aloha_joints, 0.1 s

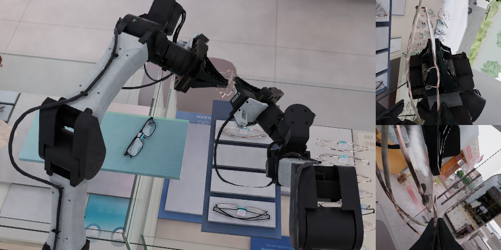R joints 10 105 48 65 -39 -46, 451 -45 222, 66 75 9, 43 -48 77, 2. L joints -13 117 115 -62 58 -46, 415 -10 259, 4 -88 -47, 30 -44 84, 2. Camera -155 -65 976, 52 12 -84, 22 -98 0
[-0.218, 2.040, 2.008, -1.088, 1.020, -0.800, 0.02, 0.175, 1.840, 0.830, 1.129, -0.673, -0.807, 0.02]

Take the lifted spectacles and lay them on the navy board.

[-0.218, 2.040, 2.008, -1.088, 1.019, -0.800, 0.16, 0.172, 1.837, 0.832, 1.125, -0.685, -0.805, 0.00]
